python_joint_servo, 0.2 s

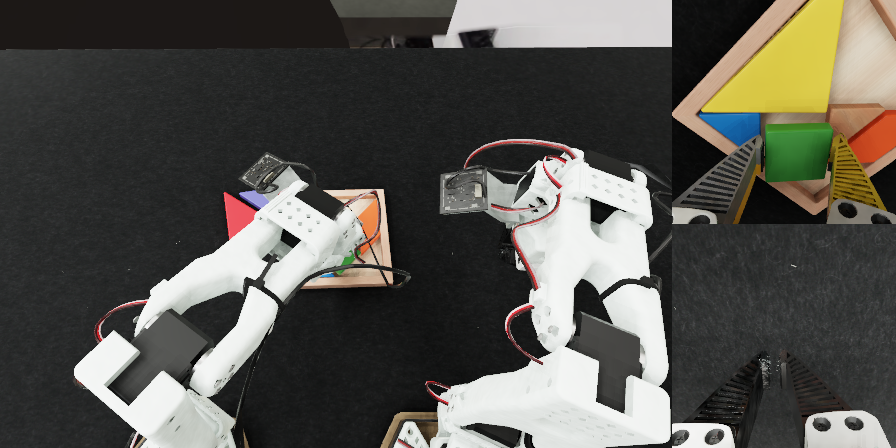R joints 24 7 8 73 21, 202 -203 57, 6 -1 -100, 99 -10 6, 0. L joints 29 13 10 61 -6, 195 -21 32, 11 -6 -99, 71 -69 12, 32. Camera 31 -8 455, 43 -3 -90, -1 -100 2
right.servo_j([0.414, 0.114, 0.139, 1.267, 0.371])
right.gripper.move(0.000)
left.servo_j([0.507, 0.225, 0.172, 1.061, -0.111])
left.gripper.move(0.032)

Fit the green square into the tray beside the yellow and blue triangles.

left.servo_j([0.486, 0.237, 0.189, 1.036, -0.095])
left.gripper.move(0.021)
